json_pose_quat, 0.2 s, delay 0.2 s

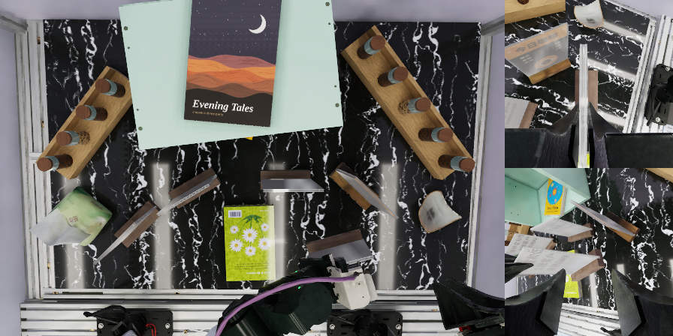R 234 -364 319, 82 30 -49, -8 -78 -62, 51. L 264 -172 283, 17 -84 -52, -94 -29 16, 6. Camera 516 4 1006, -10 -1 -100, 1 -100 1
{"right": {"position": [0.234, -0.364, 0.319], "rotation": [0.272, -0.843, 0.184, -0.426], "gripper": 0.051}, "left": {"position": [0.264, -0.172, 0.283], "rotation": [0.347, 0.723, -0.485, 0.349], "gripper": 0.006}}

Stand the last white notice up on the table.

{"right": {"position": [0.223, -0.362, 0.319], "rotation": [0.293, -0.846, 0.182, -0.407], "gripper": 0.052}, "left": {"position": [0.257, -0.175, 0.215], "rotation": [0.298, 0.645, -0.634, 0.304], "gripper": 0.000}}
